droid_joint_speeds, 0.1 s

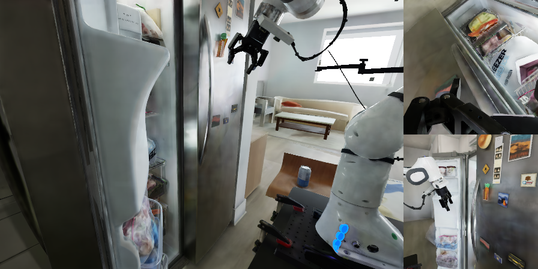R joints -7 -41 -5 -135 8 118 23, 428 -66 1263, 44 11 -89, 53 77 36, 88. Camera 79 651 1241, 55 -78 -30, -81 -59 3

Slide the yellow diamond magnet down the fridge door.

[-0.07, -0.16, -0.24, -0.06, 0.65, 0.53, 0.48, 0.00]
